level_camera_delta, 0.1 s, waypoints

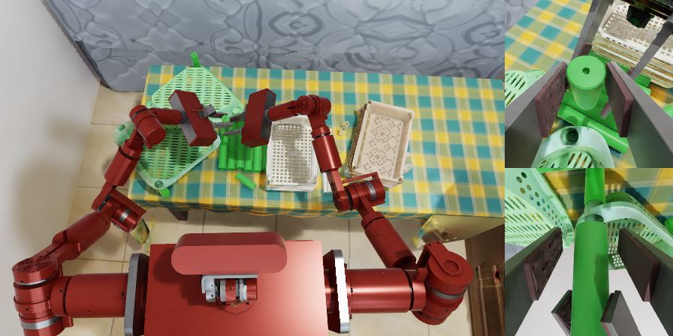R -86 1104 536, -72 68 12, -16 1 -99, 44. L -94 1057 536, 64 70 31, 43 0 -90, 29. Camera 1256, -1 94 34, 100 1 0

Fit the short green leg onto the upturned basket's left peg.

R520481497499499499499 L474500513499499500488
